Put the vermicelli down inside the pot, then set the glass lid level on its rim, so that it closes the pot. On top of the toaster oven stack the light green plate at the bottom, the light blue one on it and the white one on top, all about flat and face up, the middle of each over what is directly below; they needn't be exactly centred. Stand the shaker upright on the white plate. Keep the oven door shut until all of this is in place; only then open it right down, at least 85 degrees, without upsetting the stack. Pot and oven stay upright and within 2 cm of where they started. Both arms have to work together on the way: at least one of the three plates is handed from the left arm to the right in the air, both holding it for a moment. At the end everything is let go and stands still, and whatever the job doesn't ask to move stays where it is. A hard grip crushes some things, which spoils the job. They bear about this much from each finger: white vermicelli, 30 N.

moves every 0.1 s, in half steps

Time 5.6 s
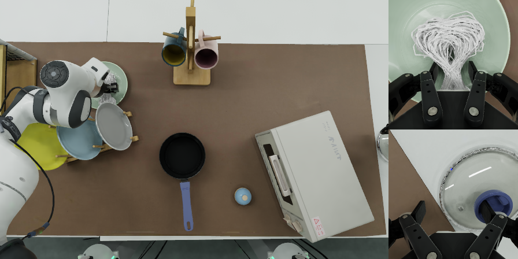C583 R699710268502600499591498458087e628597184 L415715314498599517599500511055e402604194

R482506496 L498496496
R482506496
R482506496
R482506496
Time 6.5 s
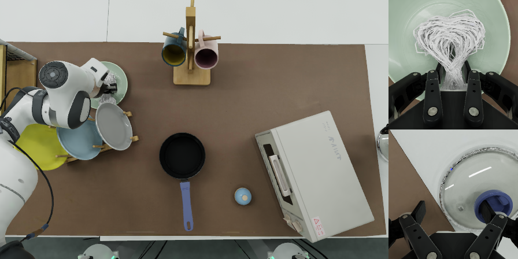C583 R699710268502600499591498458087e628597184 L414715314498599517599500511033e402604194

R492454498 L500502502500500500488
R504438494 L500496504
R518424488 L500490506
R541424475 L498472512
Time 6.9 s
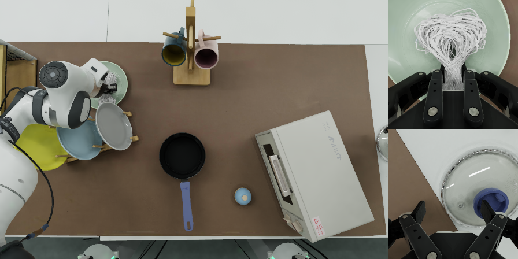C583 R699706268501600500591499459087e628596183 L415715314498599517599500511027e402604193

R561430461 L498454518
R573444452 L498432520
R575454450 L498416518
R559462459 L506402518
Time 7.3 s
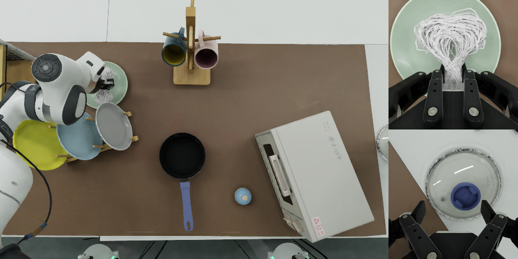C583 R708700263501600500591499459087e630596180 L414706316497598518599501512027e402603192

R543468469 L514394518
R526474481 L542392519498498498500
R514478488 L571392522498494496500
R510480492 L608406502498490496500
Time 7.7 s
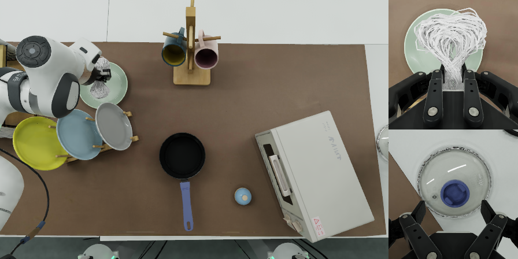C583 R711699261501600501591499459087e631596180 L419690319497598518599501514027e404601190

R508480492 L634422481498488496500
R508480492 L643446447498486498500
R510480492 L640462421498486498500
R510482492 L630476399498486500500
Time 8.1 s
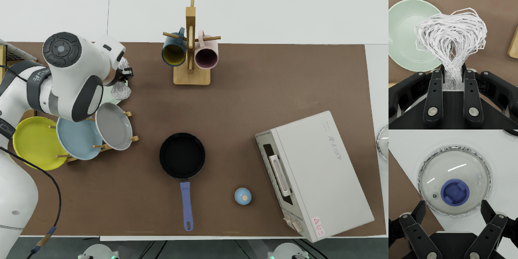C583 R712698261501600500591499459087e631596180 L441682313497598518598499522027e410598186

R510488492 L619486383498486500500
R506496494 L609496370498486500500
R502500496 L605500364498486500500
L601506362500488500500
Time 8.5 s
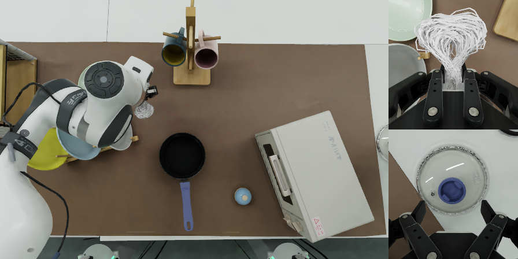C583 R713696260500600500591500458087e632596179 L460682295495599516596500529027e414593177

L599508362500488500500
L597512362502488500500
L597514362502490498500
L595518364504490498500
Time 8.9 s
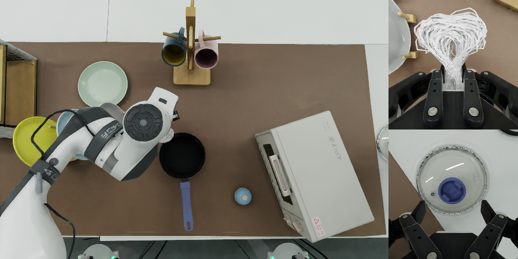C583 R713696260500600500591500458087e632596179 L476684275494599515593501536027e416589168

L593518364504490498500
L585520370502490500500
L579518378502490500500
L558512409502494498500
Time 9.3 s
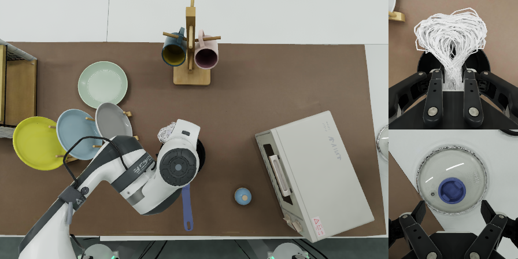C583 R713696260500600500591500458087e632596179 L490688255492599514591501542027e417586162

L541508435
L519502468
L506496488
L502494496
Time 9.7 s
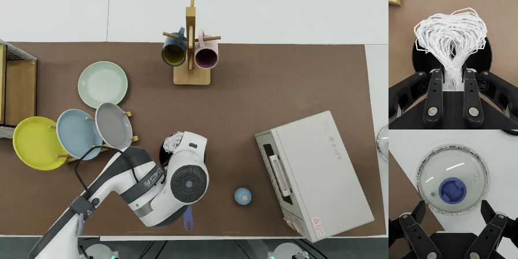C583 R712697260500600500591500458087e632596179 L493689249492599514590501543027e417586160

L502494498
L504494498
L504494500
L502494498
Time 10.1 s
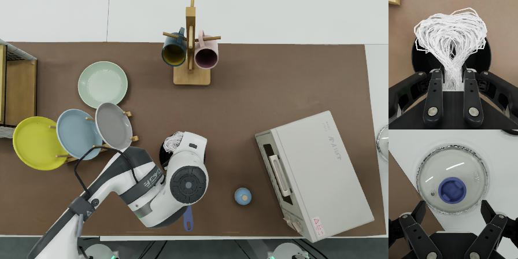C583 R712697260500600499591499459087e632596179 L493689249493599515590500543027e417586159

L502494498
hold
hold
hold
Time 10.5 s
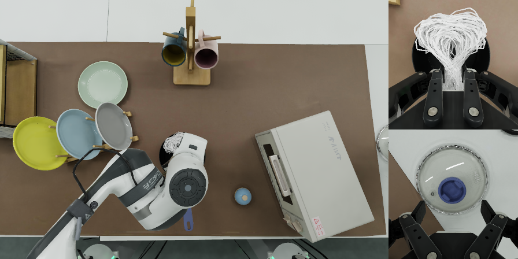C583 R713697260500600499591499459087e632596179 L494688249493599516591499542027e417585159

hold
hold
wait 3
R500516502 L502514500500498500500
R498534504502502500500 L500526500
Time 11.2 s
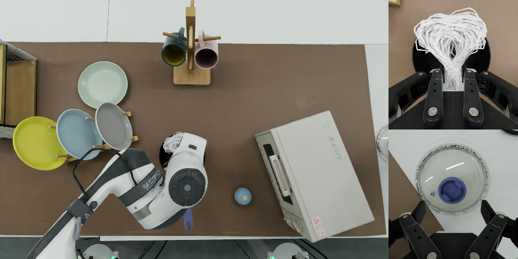C583 R712697260501600499591499459087e632596180 L493688249493599516591499542027e417585159

R498558506 L500554498
R498576506 L500576500
R502580508 L502596502
R504578508 L506608506
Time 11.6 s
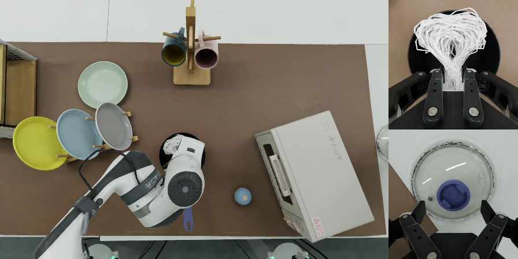C583 R712706259501600499591498459087e632597181 L492697247494598516590499543027e417586160

R504560510 L508606510
R504542510 L508598512
R504524512504504504500 L508580514
R502512512504504504500 L506566514
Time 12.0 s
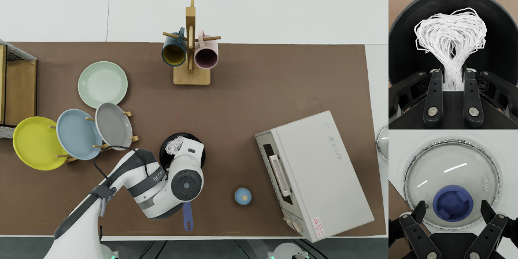C583 R712712259502600498591497459087e633599183 L493710247494599516591499542027e420588165

R502502512506504504460 L506548512
R502496512506504504460 L504536512
R502498512506504504460 L504526510
R502498510504504504460 L504520510
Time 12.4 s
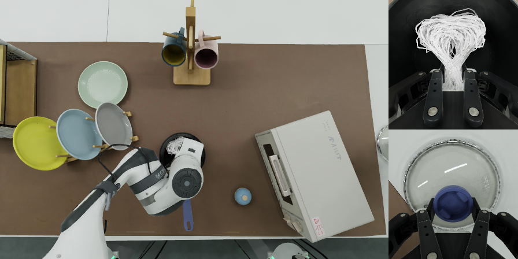C583 R712712259502600498591497459058e633599183 L493713247494599516591499542027e421590167

R502478510504504504460 L504514510500498502518
R502458510504504504460 L504512510500498502518
R484424510504504504460 L504500510500498502518
R466390507504504504490 L504488510500498502506
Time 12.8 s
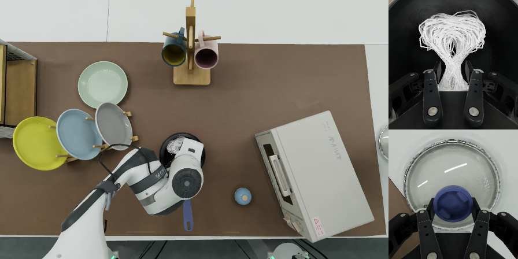C583 R712709260502600499591498459058e632598182 L493713247494599516590499543045e421589167

R426366502504504504490 L504454510
R396356494502504504490 L504422510
R370358487500506504490 L498392508
R355366479500506504490 L494374502
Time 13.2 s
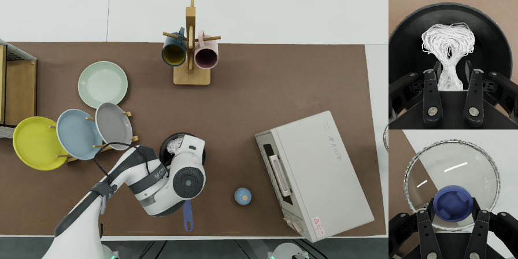C583 R699690262501600500591499459058e625590174 L493705251493598518590498544045e420588165

R351376475 L478382510494504502500
R353382473 L464398521494506504500
R353388471500506502490 L441432545492508506500
R353392471500506500490 L425460566490510508500
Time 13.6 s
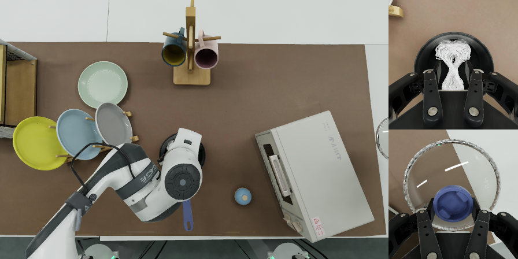C583 R677674261500600500591499458058e617583161 L488690256491598519590500543045e416586161

R351398473500506500490 L408488586488512512500
R349400473502506500490 L400504600488514516500
R347406473502506500490 L398516610488518518477
R347410471502508500490 L401524620488520522477
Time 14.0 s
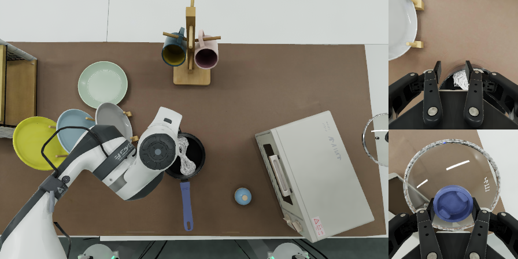C583 R654661260501600500590499456058e611580149 L471688269485597518592507538037e414587165

R343418472500508500490 L401528624489520524478
R343426472500508500490 L401528628489520526492
R341434474500508500490 L401526628489520524500
R341442474500508500490 L401526630488520522500
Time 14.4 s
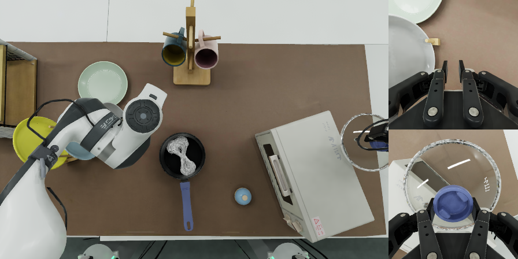C583 R629651257501600500589499454058e606579141 L454691287476595517594519530022e415592175

R337452476500508502490 L407522622490518520500
R335458476500508502490 L411522616490514518500
R331468476502508504490 L434518590492510512500
R327476476502508506490 L456514567492508510500
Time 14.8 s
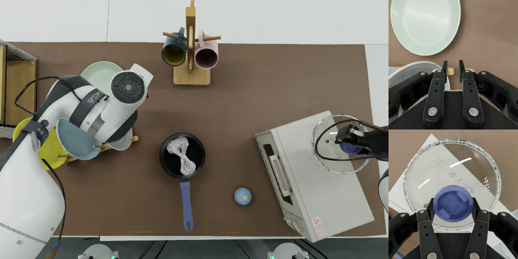C583 R605647256504600500587497451058e603579136 L441694302470594517594525525022e414597184

R325486476500508508490 L477508541494508506500
R327494474500508508490 L490504522494506506500
R327504476500510508490 L498502512494506506500
R330512480500510508490 L498502508494504506500
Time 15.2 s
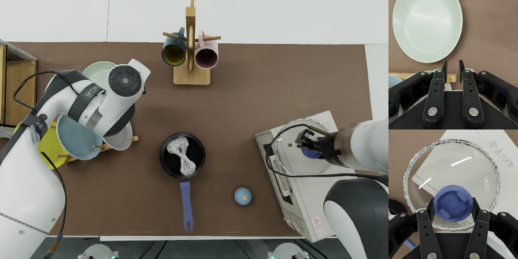C583 R579648252504600500586497449058e601579135 L439694305470594517594526524022e414599186

R330522486500508508490 L498504508494504506500
R328530494500508508490 L500504508494504504500
R328542502500508508490 L502506508494504504500
R326548506498508508490 L502506506
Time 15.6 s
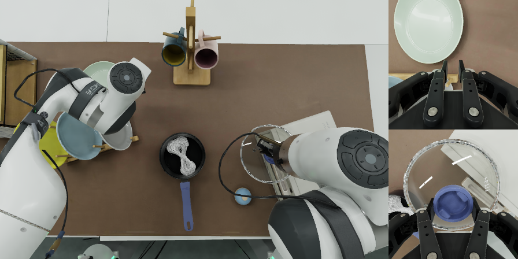C583 R555654248504600501585497447058e598579138 L439695305468594516594528522022e415600188

R328554508498508510490 L502504504
R328556512496506508490
R330558516496506508490
R332560518498506506490 L498496498
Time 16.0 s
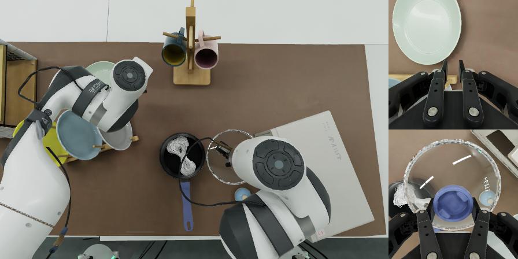C583 R531665246503600501584498445058e594580147 L439695306468593515593529521022e415601189

R334564522498506506490 L498496498
R334566524498506506490 L498498496
R336570524496506504490 L498498496
R337572526496506504490 L500498496
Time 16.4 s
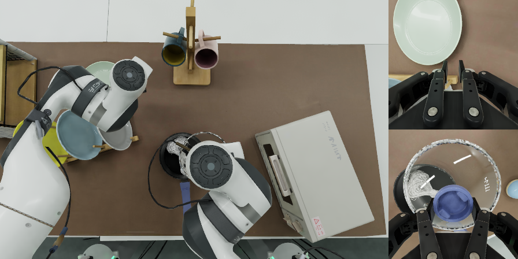C583 R508676245503600502583499444058e589584160 L439695306468593515593529521022e415601189

R367570527496504504490 L500498496
R395568528496504506490 L500498496
R435550529498504506490 L500498496
R465532529498506504490 L500498496
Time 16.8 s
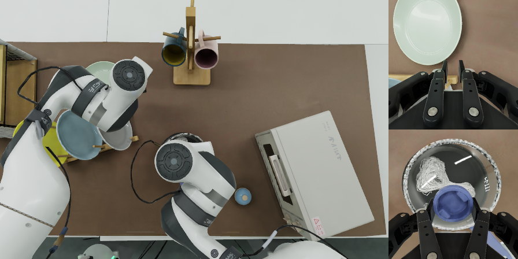C583 R494688246502600500583498445058e583590172 L439695306468593515593529521022e415601189

R483510526500506504490 L500498496
R488494522500506502490 L500498496
R490486520502506502490 L500498496
R490486520 L500498496
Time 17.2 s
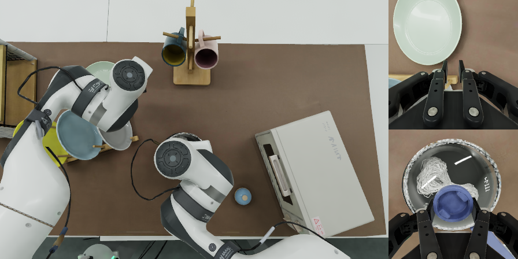C583 R494690247502600500583499444058e582591173 L439695306468593515593529521022e415601189

R490488518 L500498496
R490488518 L500498496
R490490516 L500498496
R494496512 L500498496
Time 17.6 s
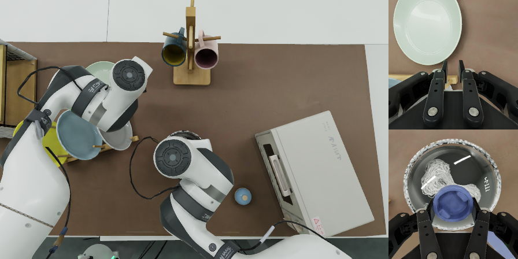C583 R493688248500600501582500443058e582591174 L439695306468593515593529521022e415601189

R496502506 L500500496
R500504502 L500500496
R502504498 L500502496
L500502496
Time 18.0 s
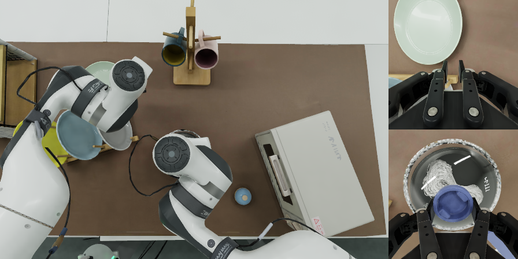C583 R492689249501600500582500442058e582592175 L439695306468593515593529521022e415601188

R502498498
R502496498
R502496498
hold
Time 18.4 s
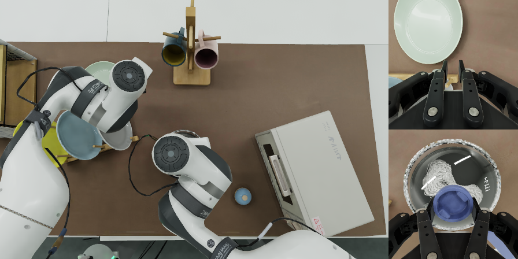C583 R492689249501600500582499442058e581592175 L439695306468593515593529521022e415601188

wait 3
R502502496
R500504492
R498508490
R498510488
R500510490
R502510492
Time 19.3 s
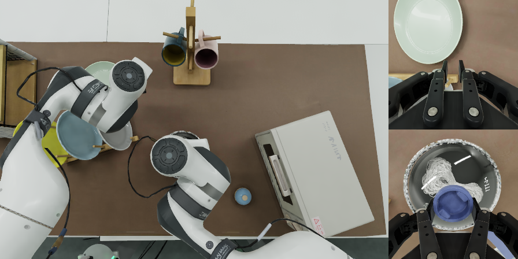C583 R491689248501600500582499442058e581592175 L439695306468593515593529521022e415601188

R502508496
R502506498
R502506498
R502506498
R502504498500498502518
R500502498500498502518
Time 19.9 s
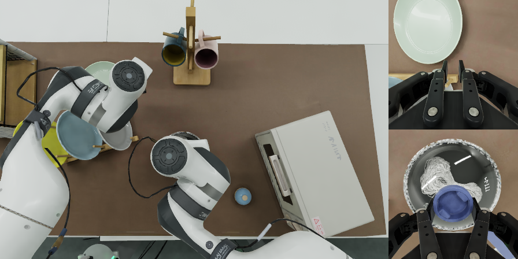C583 R492690247501600500582499443060e581592174 L439695306468593515593529521022e415601188

R500486500502498502518
R500472500502498502514
R506442500
R512414498500500502500
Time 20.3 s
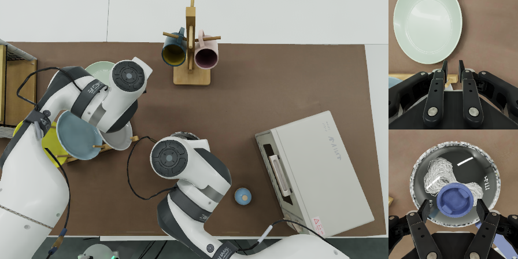C583 R491686248500600502582501442076e582591173 L439695306468594515593529521022e415601188

R536396497502500508500 L498504498500504504500
R560388495506500514500 L498508494498508510500
R594390492515502526500 L498514490496518522500
R624398489525504535500 L496516490497528536500
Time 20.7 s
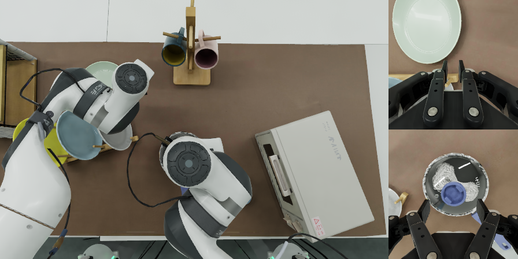C583 R496669251491599507580511442076e587586162 L439696305465593516593532517022e416601188

R640412489535506545460 L494516490495532544500
R652422485541508549460 L494516492495534548500
R652430481545510549460 L492516498493536552500
R646434479545512549474 L490520506493538556500
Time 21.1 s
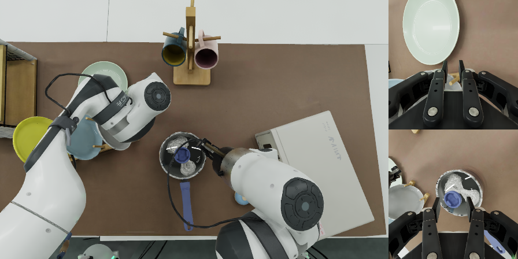C583 R515655253467590527571543444040e598580136 L439698301450584521586551500022e420601187

R640432479545512551489 L490524512491540560500
R634428479545510553500 L492528516491542562500
R628428479539508547500 L494530522493540558500
R622428479535506541500 L495532528493538556500
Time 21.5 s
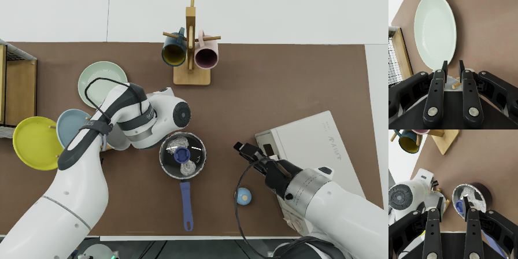C583 R536644254449571548553570453034e609582116 L439702301435570529568571482022e425605189

R592442478525502529500 L493530534497528544500
R562454479516500522500 L491526538499520532500
R526474481508498514500 L493514534500512522500
R504486486504498508500 L495502530500506516500
